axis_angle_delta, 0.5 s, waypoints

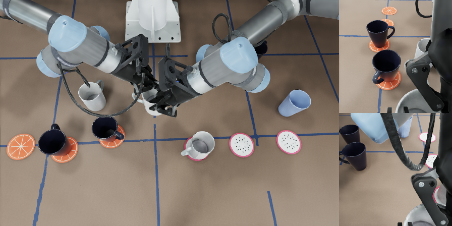R 475 1 207, 1 64 -77, 100 -1 0, 10. L 546 -9 205, 0 -64 -77, -100 1 0, 19. Camera 836 -5 808, -40 7 -92, 6 100 5

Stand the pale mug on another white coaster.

right position: 0.0 0.1 0.0; gripper: 3.4
left position: 0.0 -0.2 0.0; rotation: 0.16 0.98 -0.07 0.5; gripper: 0.0
